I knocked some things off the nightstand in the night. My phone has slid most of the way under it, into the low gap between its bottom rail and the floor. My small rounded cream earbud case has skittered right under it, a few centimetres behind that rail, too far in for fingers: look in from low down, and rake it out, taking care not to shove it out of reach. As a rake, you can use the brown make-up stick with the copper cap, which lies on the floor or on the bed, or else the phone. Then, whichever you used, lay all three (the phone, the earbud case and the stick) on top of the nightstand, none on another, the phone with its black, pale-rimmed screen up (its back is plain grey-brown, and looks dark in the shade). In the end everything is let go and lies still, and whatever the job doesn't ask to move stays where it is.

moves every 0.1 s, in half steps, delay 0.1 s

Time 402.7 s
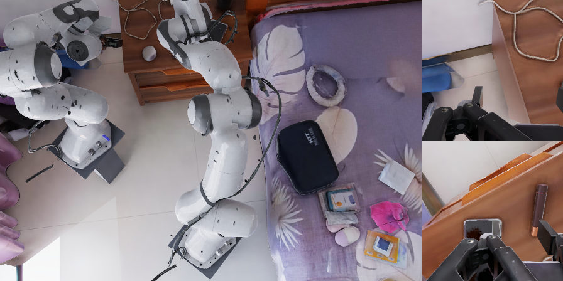C573 R483934487500600500408500539050e513831378 L402930492508582557599500486088e376796395

R498504493
R497504497
R497502503
R499500504
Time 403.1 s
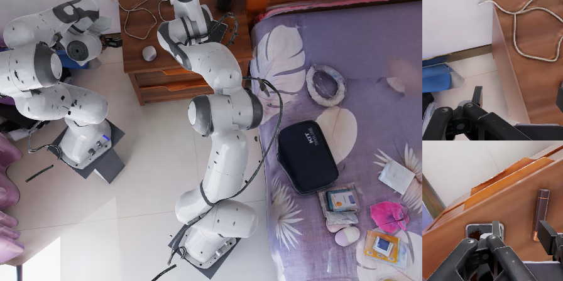C573 R483935486500600500408500538050e514830377 L402930492508582557599500486088e376797395

R499500504
R499500504
R499500504
R499500504
R499500504
R499500504
R499500504
R499500504
R499500504
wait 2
R497504500
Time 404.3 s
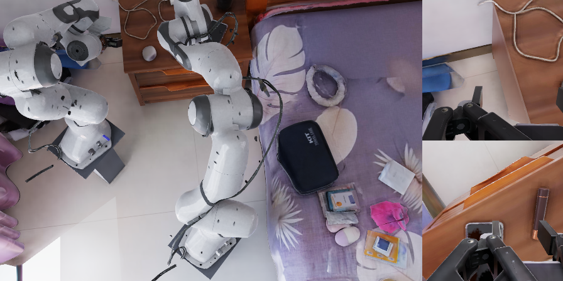C573 R483934486500600500408500538050e514830377 L402930492508582557599500486088e376797395

R497504500
R497504500
R497504500
hold
hold
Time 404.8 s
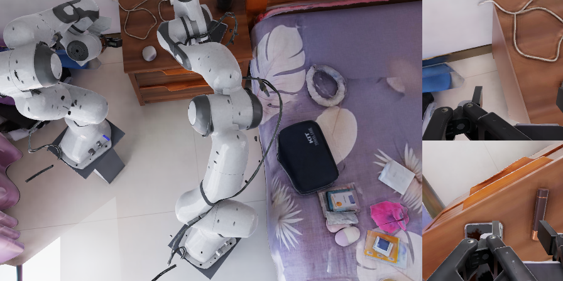C573 R482935486500600500408500538050e514830377 L402930492508582557599500486088e376797395

done
